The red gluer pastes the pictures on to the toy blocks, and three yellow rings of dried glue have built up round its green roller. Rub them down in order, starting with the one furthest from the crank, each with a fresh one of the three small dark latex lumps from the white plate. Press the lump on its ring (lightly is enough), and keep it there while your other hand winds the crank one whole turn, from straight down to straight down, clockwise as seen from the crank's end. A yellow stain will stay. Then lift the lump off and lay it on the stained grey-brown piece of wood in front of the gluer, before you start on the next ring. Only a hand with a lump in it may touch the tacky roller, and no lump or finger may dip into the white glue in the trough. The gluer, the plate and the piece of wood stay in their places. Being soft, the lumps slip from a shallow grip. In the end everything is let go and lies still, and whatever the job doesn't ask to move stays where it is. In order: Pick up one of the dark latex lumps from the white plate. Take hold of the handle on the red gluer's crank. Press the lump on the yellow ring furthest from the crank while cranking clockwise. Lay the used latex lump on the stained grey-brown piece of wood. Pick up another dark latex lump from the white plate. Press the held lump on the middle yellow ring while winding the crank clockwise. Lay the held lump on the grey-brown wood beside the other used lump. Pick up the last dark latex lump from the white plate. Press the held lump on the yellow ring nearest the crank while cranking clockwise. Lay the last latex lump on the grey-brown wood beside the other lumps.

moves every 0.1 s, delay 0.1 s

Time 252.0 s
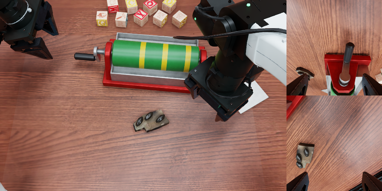C565 R535645306488598487565497424060 L446646347540592497509499600061

done
